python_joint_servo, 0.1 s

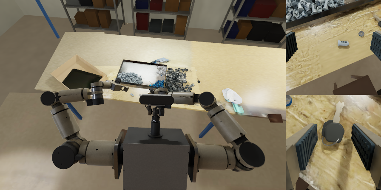R joints 47 116 149 51 84 -48 -121, 502 26 24, 44 24 -87, 48 -88 0, 39. L joints -78 61 7 -110 -87 65 -57, 489 220 161, 55 -32 -77, -50 -87 0, 75. Camera -166 37 1035, 55 4 -83, 4 -100 -2
right.servo_j([0.815, 2.026, 2.608, 0.883, 1.460, -0.832, -2.118])
right.gripper.move(0.039)
left.servo_j([-1.365, 1.072, 0.116, -1.917, -1.518, 1.133, -0.999])
left.gripper.move(0.075)

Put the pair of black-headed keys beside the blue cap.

right.servo_j([0.828, 2.023, 2.618, 0.891, 1.466, -0.840, -2.121])
right.gripper.move(0.040)
